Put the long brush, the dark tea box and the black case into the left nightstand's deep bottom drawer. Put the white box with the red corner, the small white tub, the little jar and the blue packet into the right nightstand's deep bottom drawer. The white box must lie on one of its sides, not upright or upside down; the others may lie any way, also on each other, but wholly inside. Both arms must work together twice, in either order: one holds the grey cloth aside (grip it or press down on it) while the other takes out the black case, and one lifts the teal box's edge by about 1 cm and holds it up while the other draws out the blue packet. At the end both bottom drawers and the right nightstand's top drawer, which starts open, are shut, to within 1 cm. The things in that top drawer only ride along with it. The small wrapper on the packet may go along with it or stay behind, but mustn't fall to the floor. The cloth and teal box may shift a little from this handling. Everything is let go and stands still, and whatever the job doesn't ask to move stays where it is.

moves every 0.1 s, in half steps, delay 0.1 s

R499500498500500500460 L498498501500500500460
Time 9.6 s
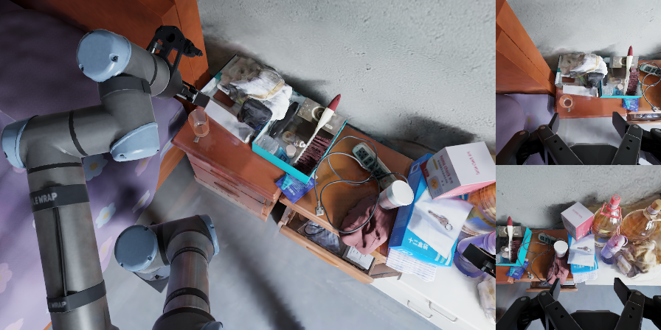C569 R619666266525587543585501448087 L464669362524588540585501448088

R497500499500500500460 L498498501500500500460
R496498498500500500460 L497496502500500500460
R494498499 L494494502
R497498499500500500460 L495494503500500500460
R497498499500500500464 L497496502500500500460
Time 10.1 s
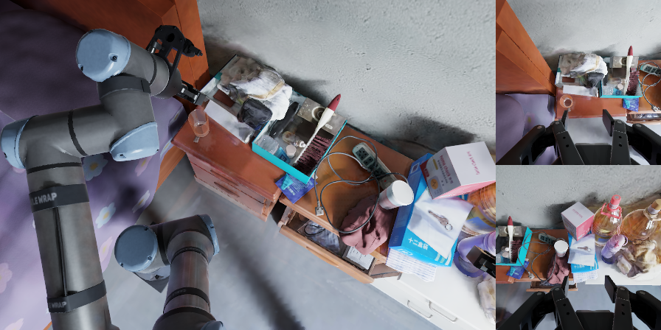C569 R619666266525587543585501448055 L464669362524588540585501448054

R500498500500500500478 L498498501500500500460
R500498500500500500479 L498498501500500500460
R500498500500500500484 L498498501500500500463
R500498500500500500495 L498498501500500500477
L500498500500500500490
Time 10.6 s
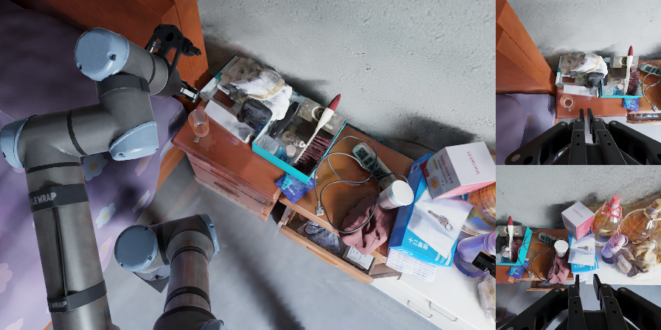C569 R618666266525587543586501448026 L464669362524588540585501448009

L500500500500500500493
L482498516498496501500
L434496560494484502500
L356494617488468503500
L260500670480452506500
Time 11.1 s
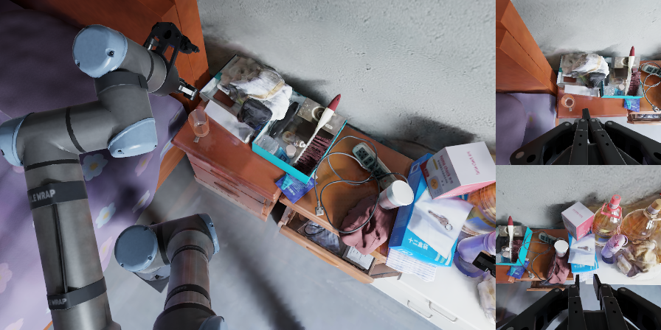C569 R618666266525587543586501448026 L461669365523589540586500449000

L285500646483458504500
L208516663477448505500
L273516616483460504500
L195534621479450504500
L260530586485462503500
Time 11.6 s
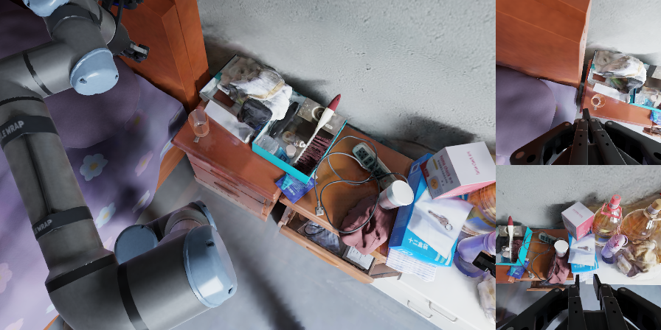C569 R618666266525587543586501448026 L426669387512593535596499471000

L190548581479452501500
L260540556484464501500
L212558544481458500500
L282546527486468500500
L266556514486466500500
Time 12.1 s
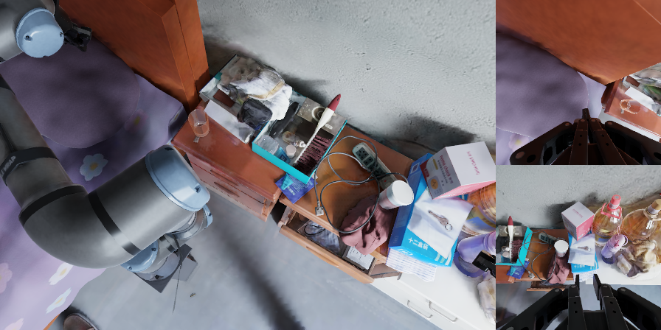C569 R618666266525587543586501448026 L386675399504596527600498493000

L300550503489472498500
L352538500492480498500
L403526498494486499500
L447514499497494499500
L473508499
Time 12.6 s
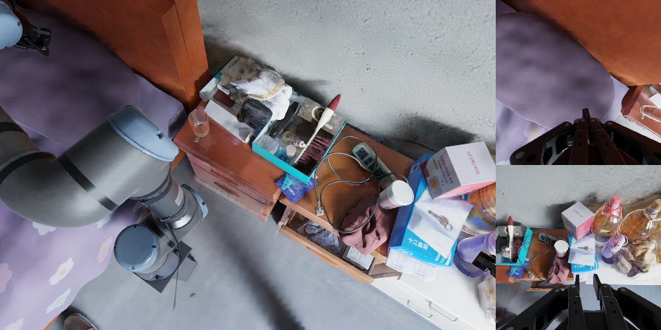C569 R618666266525587543586501448026 L360682400502597522600497506000

L486504500
L493502500
L496500500
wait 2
R494508506
R483532521494496502500
R462566544487492501500
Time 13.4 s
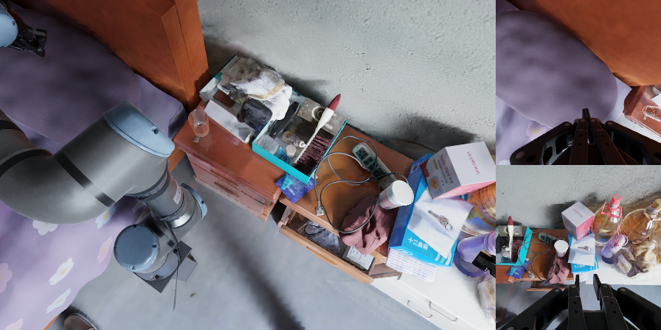C569 R618667266525587543586501448026 L357682400502597522600497506000

R436610567477486501500
R406654587467482500500
R374692596458476498500
R393658574466480496500
R373678565461476492500
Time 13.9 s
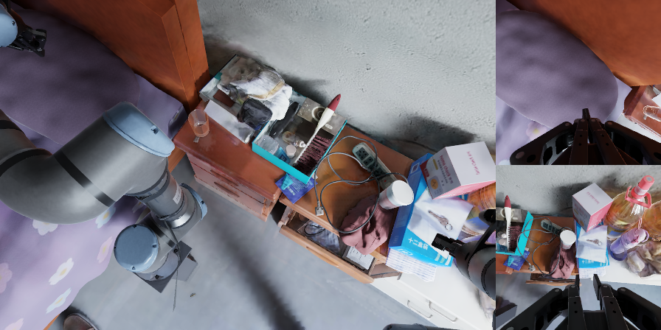C569 R608684276521592533589496455026 L357682400502598522600497506000

R356694553459474484500
R381658537467478486500
R363678524464474478500
R355690508464468471500
R346706490463462462500
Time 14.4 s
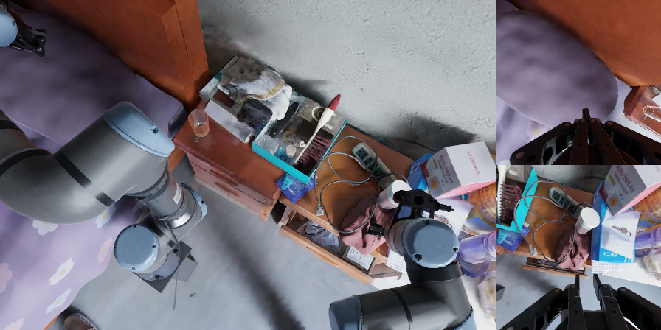C569 R588711284524595517593482469026 L357682400502598522600497506000

R379662486472468468500
R385658470475466461500
R397648459480464458500
R406644451482462454500
R419634448487460454500
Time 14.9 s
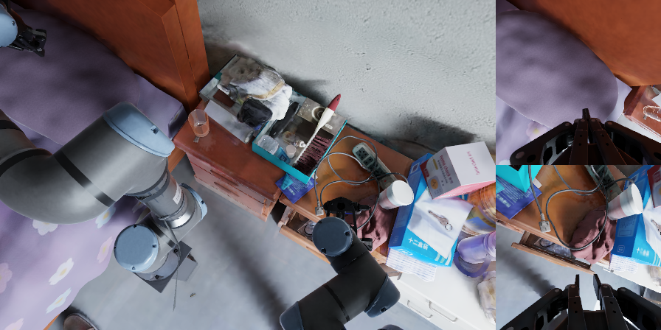C569 R569737281540591508592461490026 L357682400502598522600497506000

R437614450492462455500
R454590458497466462500
R470564469499474472500
R484538482501484483500
R491522489501490490500
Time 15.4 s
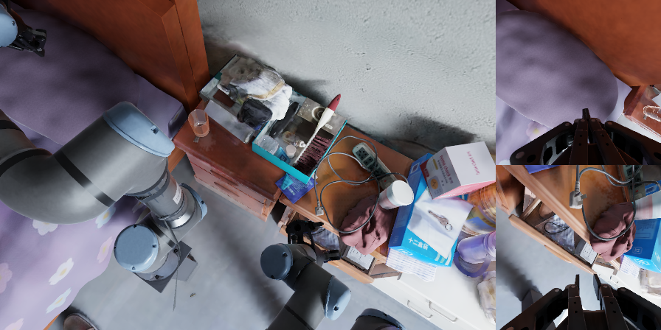C569 R559753274556582513582443508026 L357682400502598522600497506000

R495510496501494494500
R499504498
hold
hold
hold
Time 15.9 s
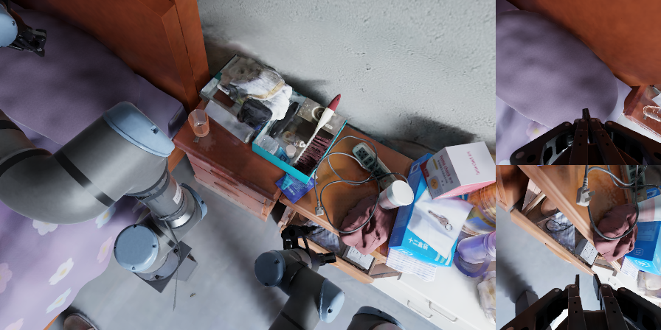C569 R558755273558580515579440511026 L357682400502598522600497506000

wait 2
R497500502
R493506507497498495500
R484512515492494488500
R473522525486488478500
R464534533480484470500
R454548539478478462500
R447564544473474455500
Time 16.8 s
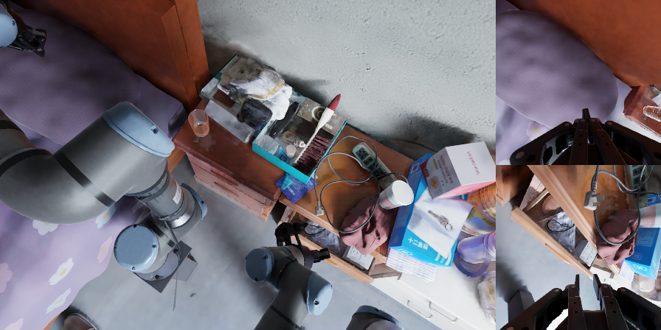C569 R556757276564576514574434517026 L357682400502598522600497506000

R442582547469470449500
R439600546467468445500
R443618544465468442500
R448634538462468441500
R457646533462468441500
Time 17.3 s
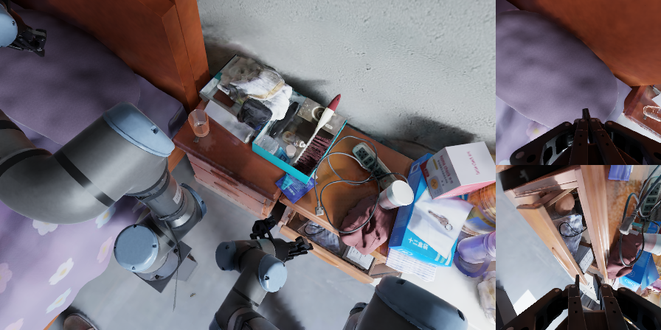C569 R548770283580559514550422538026 L357682400502598522600497506000

R469652525463468443500
R480652517465470446500
R490644511467472450500
R499630506472476456500
R503608501477482465500
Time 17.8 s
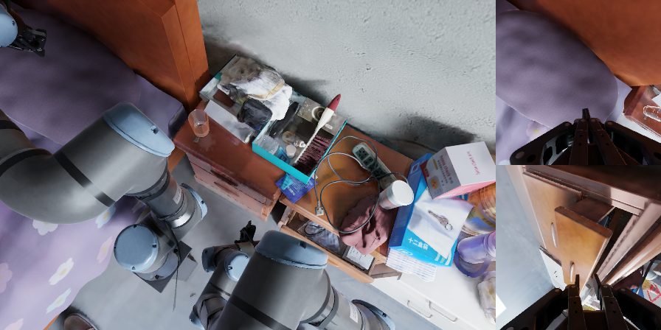C569 R543791287591537519519421558026 L357682400502598522600497506000

R504582500483486473500
R504554500489492483500
R503532498493496490500
R502518499497498495500
R502510499
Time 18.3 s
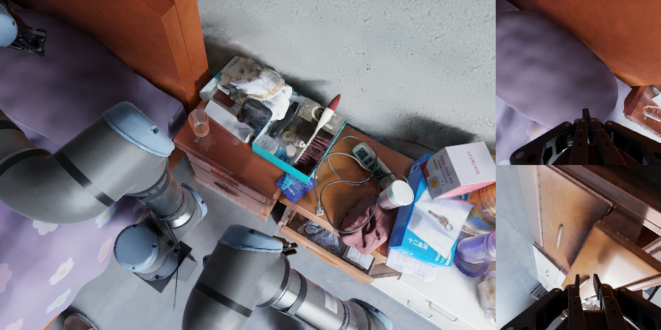C569 R543803287594526523505424565026 L357682400502598522600497506000

R500506500
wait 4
R508502512502498499500
R527502542506490494500
R552502581512480490500
R572502611516472485500
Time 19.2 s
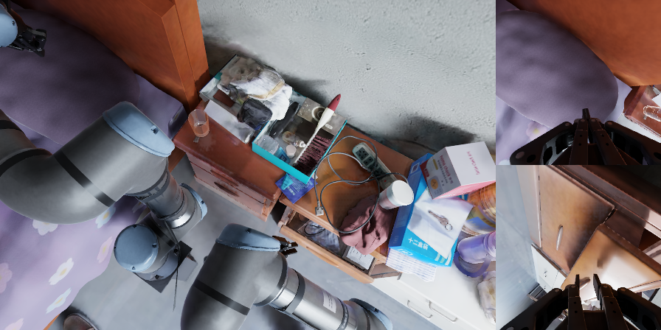C569 R544804288594525525502424565026 L357682400502598522600497506000

R579502623520468483500
R570502605516472485500
R551502574512480490500
R531500544507488493500
R517500522503494498500
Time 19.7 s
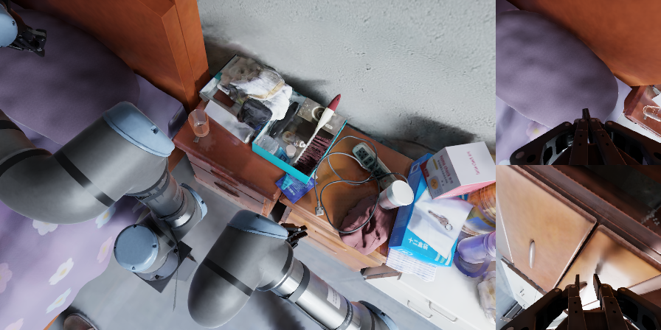C569 R554804304591515540488419558026 L357682400502598522600497506000

R509500511
R505500504
R506500501
R504500500
hold
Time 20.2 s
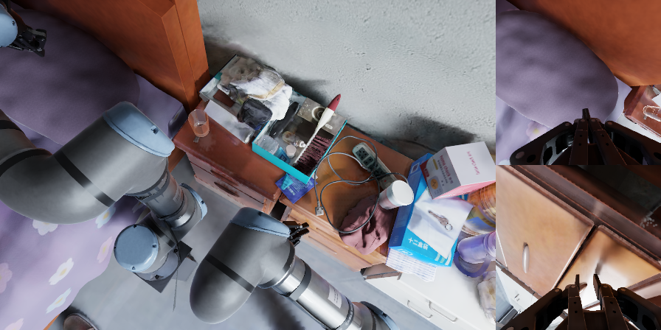C569 R555804306590514542486419557026 L357682400502598522600497506000

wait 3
R491506497504492500500
R467522490516472499500
R432540480532442501500
R399552470545414507500
R380554461550394515500
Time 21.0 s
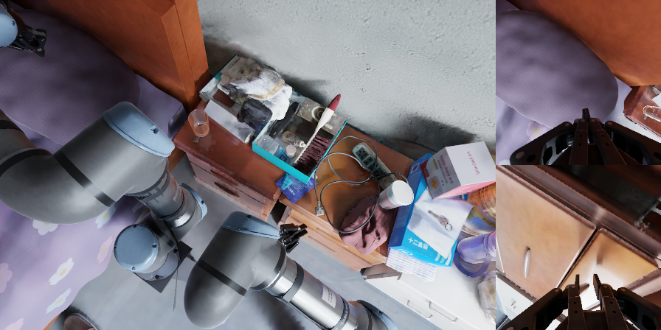C569 R552806305585511551480416550026 L357682400502598522600497506000

R377544461547390522500
R396530465537406521500
R427518476524434515500
R454508484514460510500
R476504492506480506500
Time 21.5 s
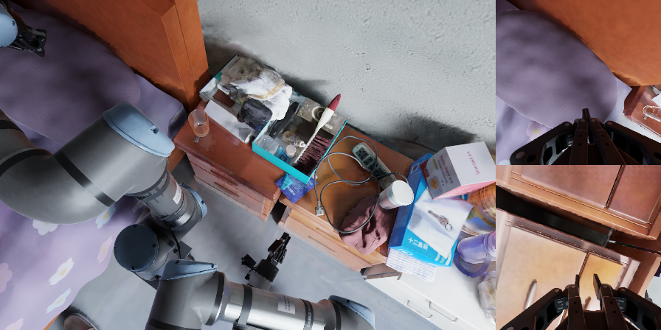C569 R537813300550501587471406518026 L357682400502598522600497506000

R488502496502490503500
R494500499
R497500499
hold
hold
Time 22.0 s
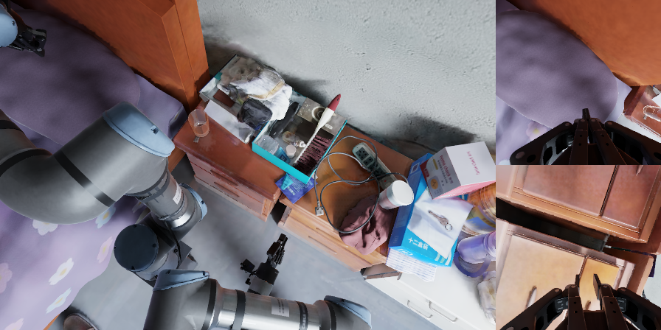C569 R534813299544500590472405514026 L357682400502598522600497506000

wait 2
R497502502
R488504510501496502500
R475510524502490503500
R457516540503484505500
R440522555504476507500
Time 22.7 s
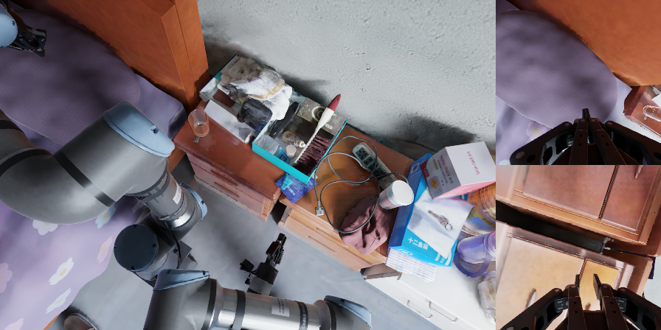C569 R533813300542500591472405513026 L357682400502598522600497506000

R424530571504470509500
R408536583505464511500
R395540592504458514500
R385544598504454517500
R378548603502450518500
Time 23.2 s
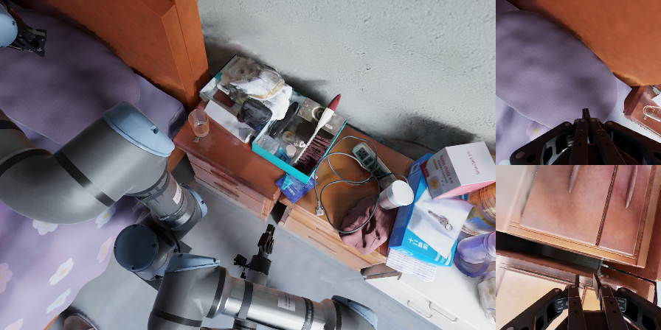C569 R521818311527500596475403507026 L357682400502598522600497506000

R374552603500448519500
R372554604499446520500
R373556599496446519500
R379554593494446520500
R386554586494448520500
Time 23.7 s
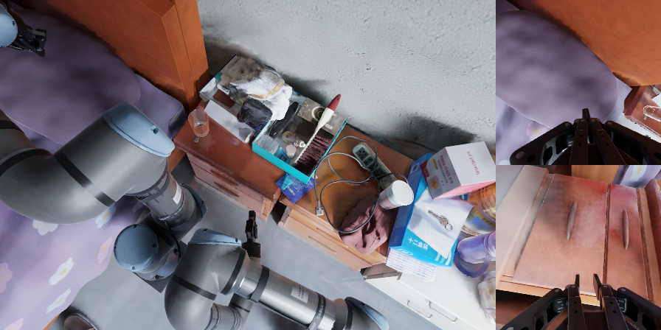C569 R502826326499501600483401501026 L357682400502598522600497506000

R395550577491450520500
R406548568491452520500
R419544559492456517500
R432538549491462515500
R445532540492468513500
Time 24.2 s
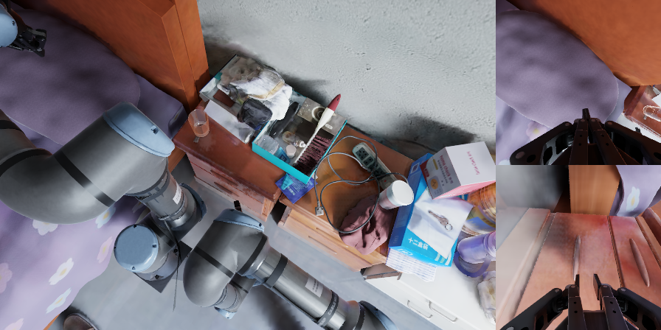C569 R486833337473503596493400502026 L357682400502598522600497506000

R459526532492474510500
R472518523494480509500
R484512515496488505500
R492506510498494504500
R496504505
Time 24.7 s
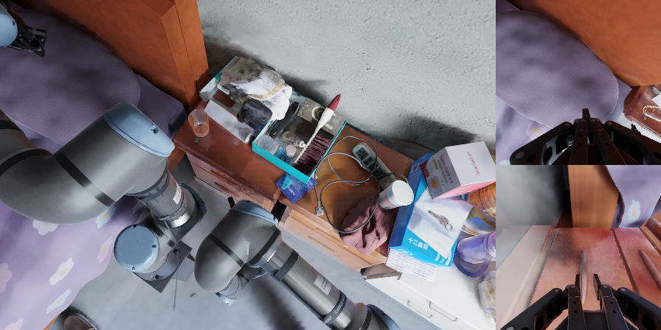C569 R480837342460505592497400504026 L357682400502598522600497506000

R498502504
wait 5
R495502515
R484504541
R478506555
R479504549
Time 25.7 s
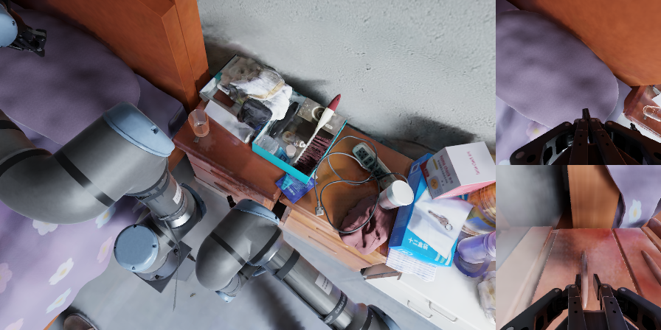C569 R479837344460505592498400505026 L357682400502598522600497506000

R485502536
R491502520
R497500509
R498500504
hold
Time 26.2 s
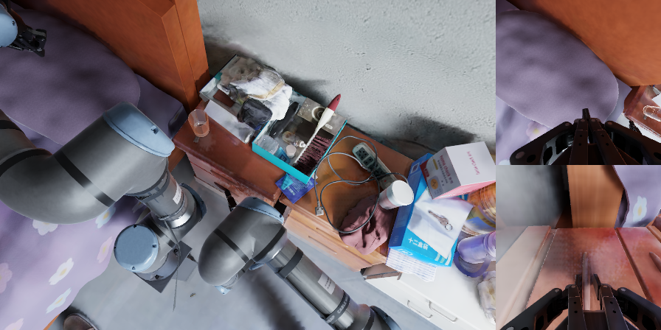C569 R476838349460505592498400505026 L357682400502598522600497506000

hold
hold
R500500500500498500474
R500500500500498500474
R501500502500500500474
hold
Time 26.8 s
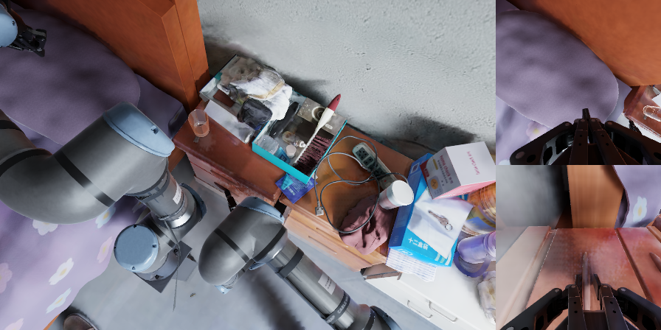C569 R476838349460505591498400505021 L357682400502598522600497506000

R500500500500500500484
R501498502500500500487
R501498502500500500487
R501498502500500500487
R500498500
R500498500
R500498500
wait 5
R495500489
R489500479
R483500470
R479500464
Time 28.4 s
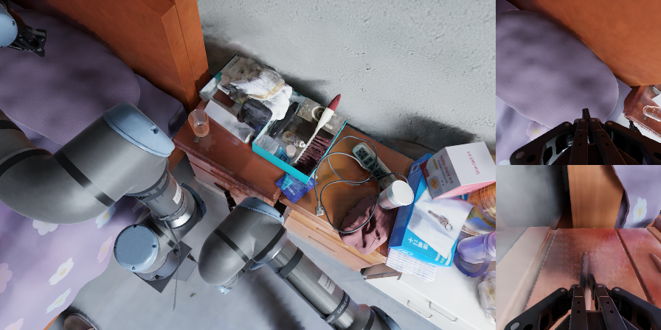C569 R476838348459505591498400505013 L357682400502598522600497506000

R477500460
R474500457
R473500455
R474500457
R474500457
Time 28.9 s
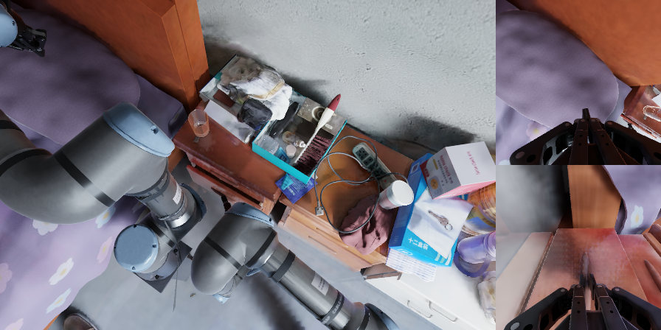C569 R473838342460505591498400505013 L357682400502598522600497506000

R474500457
R473500455
R473500455
R473500455
R473500455
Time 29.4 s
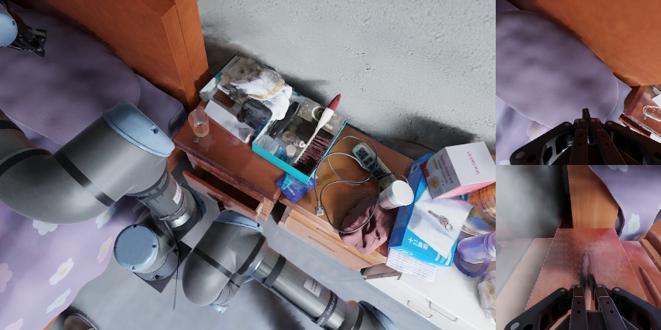C569 R469838336460505591498400505013 L357682400502598522600497506000

R473500455
R474500457
R474500457
R474500457
R473500455
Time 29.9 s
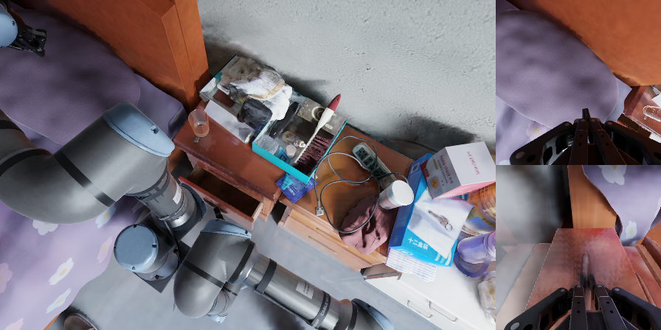C569 R465838330460505591498400505013 L357682400502598522600497506000

R473500455
R473500455
R473500455
R473500455
R474500457
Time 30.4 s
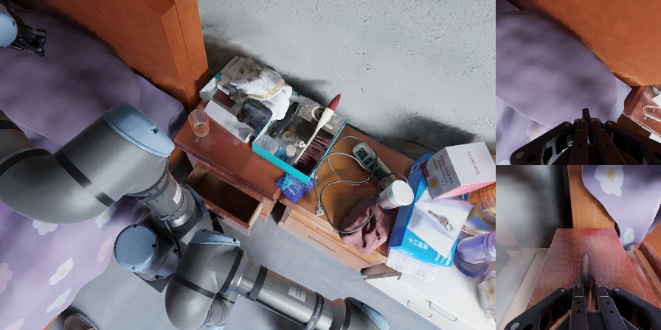C569 R462838324460505591498400505013 L357682400502598522600497506000

R474500457
R474500457
R473500455
R473500455
R473500455
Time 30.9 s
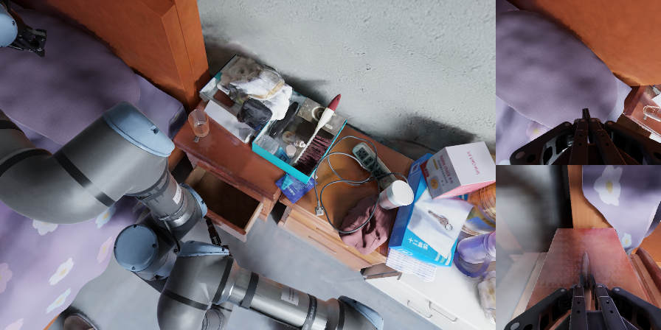C569 R458838317460505591498400505013 L357682400502598522600497506000

R473500455
R473500455
R474500457
R476500459
R478500462
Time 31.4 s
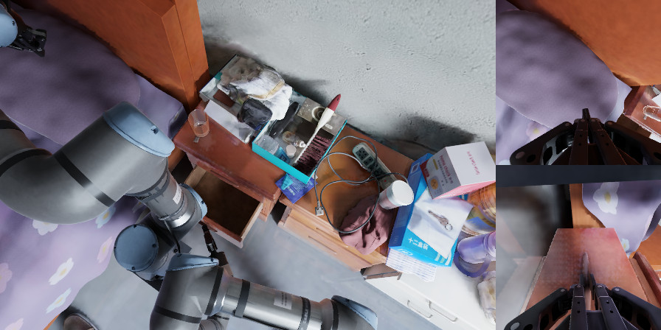C569 R454838311460505591498400505013 L357682400502598522600497506000

R480500465
R481500467
R483500470
R484500472
R485500477
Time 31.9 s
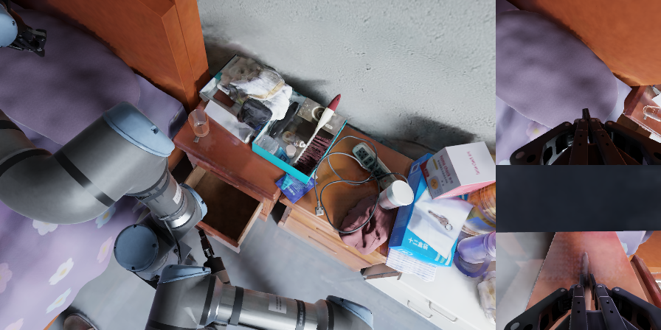C569 R451838306460505591498400505013 L357682400502598522600497506000

R486500478
R488500482
R489500483
R490500485
R490500485
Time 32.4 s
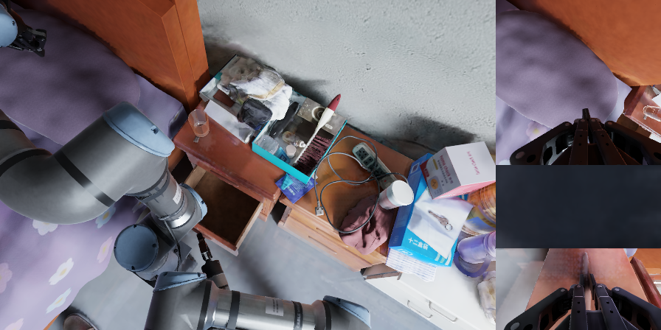C569 R450838303460505591498400505013 L357682400502598522600497506000

R491502487
R491500487
R492500488
R493500490
R493500490
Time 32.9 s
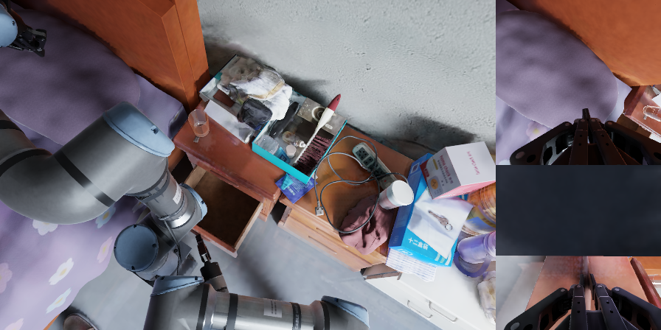C569 R449838302460505591498400505013 L357682400502598522600497506000

R493502490
R493502490
R493502490
R493500490
R493500490
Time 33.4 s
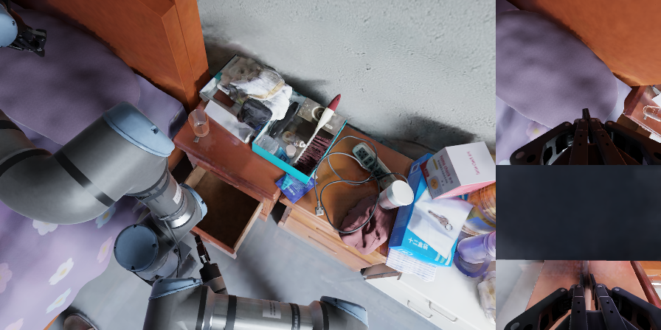C569 R448838301460505591498400505013 L357682400502598522600497506000

R493500490
R495502492
R495502492
R496502493
R497502495
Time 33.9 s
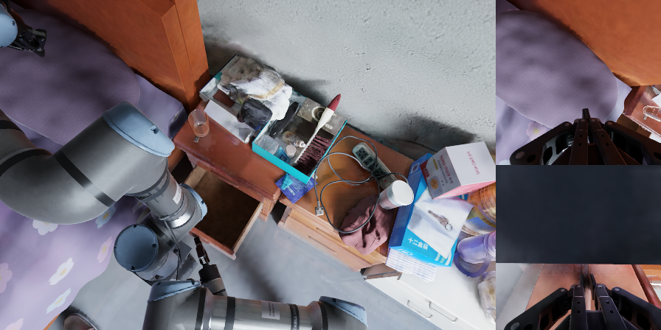C569 R447838299460505591498400505013 L357682400502598522600497506000

R498500497
R498500497
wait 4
R498500494500500500514
R499500491500500500513
R500500488500500500513
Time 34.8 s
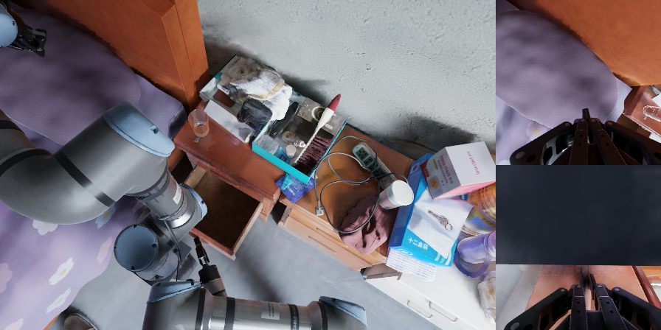C569 R447838299460505591498400505013 L357682400502598522600497506000

R500500488500500500513
R502500489500500500512
R503500491
R503500491
R503500491
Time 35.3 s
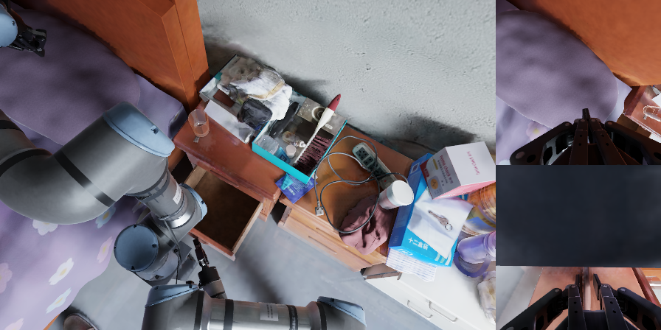C569 R447838298460505591498400505026 L357682400502598522600497506000

R503500491
R503500491
R503500491
R502500492
R502498492
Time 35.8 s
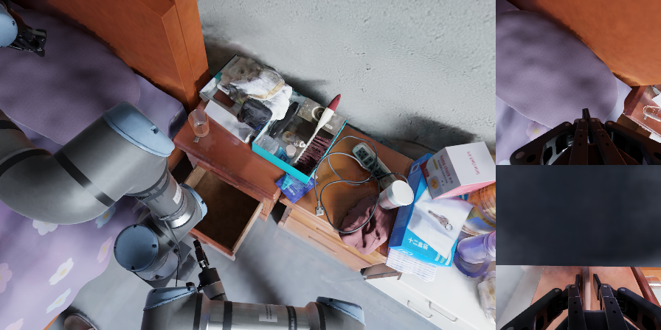C569 R447838296459505591498400505026 L357682400502598522600497506000

R502498492
R502498492
R503498493
R501498494
hold
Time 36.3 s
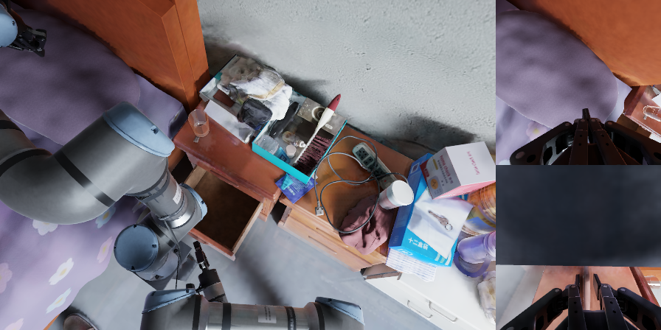C569 R447838295459505591498400505026 L357682400502598522600497506000

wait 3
R505500497
R518498488503506501500
R540496477504514500500
R566496462507522500500
R593496449507530500500
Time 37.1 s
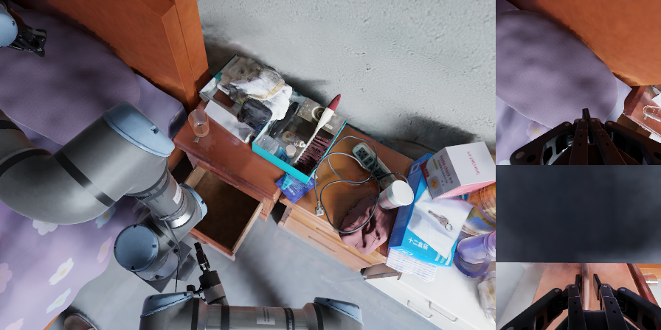C569 R449837294462504592499400504026 L357682400502598522600497506000

R618496436508536502500
R637496428508540502500
R651496424507544503500
R658498424504544502500
R657500427504544502500
